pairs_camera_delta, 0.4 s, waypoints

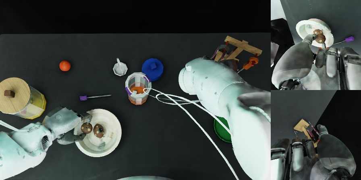R 276 -89 849, -3 -19 98, -96 -28 -8, 60, tips -60 -56 201, -57 -128 201, -26 -72 102, -8 -80 92, 10 -87 83. L -177 135 863, 33 31 89, 24 -94 24, 34, tips -46 77 194, -46 122 194, -23 77 100, -6 82 91, 13 89 80. Camera 951, 0 -24 -97

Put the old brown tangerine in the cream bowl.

R: position x=+0 y=+0 z=+0 rotation rx=+0.0 ry=+0.0 rz=-0.1 grip=+2 thumb thumb_x=+0 thumb_y=-1 thumb_z=+0 index index_x=+0 index_y=+1 index_z=+0 ring ring_x=+0 ring_y=+0 ring_z=+0 | L: position x=+1 y=+6 z=+22 rotation rx=+0.0 ry=+0.1 rz=+0.1 grip=-34 thumb thumb_x=+0 thumb_y=+0 thumb_z=+0 index index_x=+0 index_y=+0 index_z=+0 middle middle_x=+0 middle_y=+0 middle_z=+0 ring ring_x=+0 ring_y=+0 ring_z=+0
